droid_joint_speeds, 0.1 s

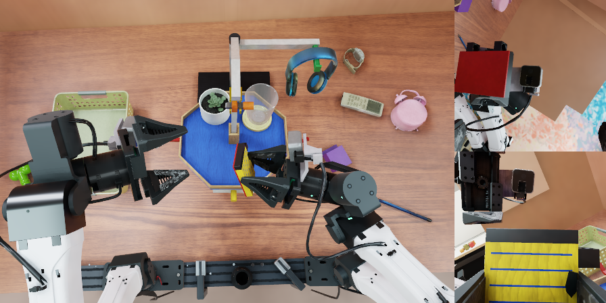R joints 29 54 21 45 -48 37, 194 -6 307, 23 96 14, 88 -15 -45, 59. L joints 5 59 75 -67 71 -68, 199 110 388, 29 -92 -25, 51 -7 86, 93. Camera 33 31 895, 32 0 -95, -2 -100 -1

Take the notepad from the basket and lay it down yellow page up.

[-0.42, -0.45, 0.06, -1.53, -0.57, -0.88, 0.80, 0.01, 0.00, -0.02, 0.01, 0.00, 0.01, 0.00]
